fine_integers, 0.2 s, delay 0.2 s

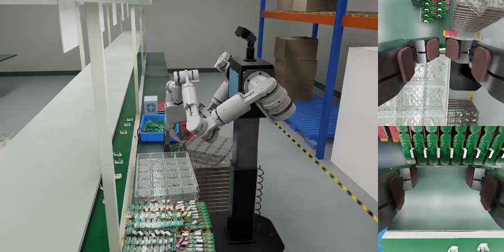R 458 -345 17, 9 0 -100, 4 100 1, 101. L 369 -111 179, -8 -36 -93, -99 -6 10, 15. Camera 518 1776 955, -10 -93 -34, -99 10 0
45763,-34532,1690,567,30464,77,10100,36926,-11092,17918,20582,-19091,2743,1495

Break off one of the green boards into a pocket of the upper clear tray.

45750,-34532,1691,561,30467,78,10100,37669,-3566,19187,22903,-19381,1407,1506
